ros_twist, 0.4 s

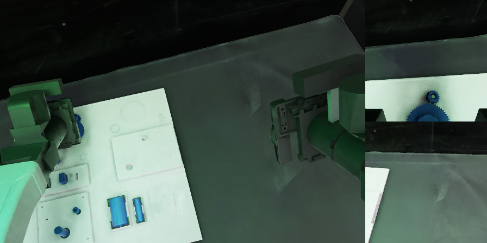R 340 -244 236, 76 1 -65, 1 -100 0, 73. L 561 163 50, 70 -11 -70, -14 -99 1, 30. Camera 182 -7 757, 41 -11 -91, -31 -95 -2

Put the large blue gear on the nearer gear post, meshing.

right_twist: {linear: {x: 0.000, y: 0.000, z: 0.000}, angular: {x: 0.00, y: 0.00, z: 0.00}}
right_gripper: {position: 0.073}
left_twist: {linear: {x: 0.002, y: 0.000, z: -0.001}, angular: {x: 0.00, y: 0.00, z: 0.00}}
left_gripper: {position: 0.000}
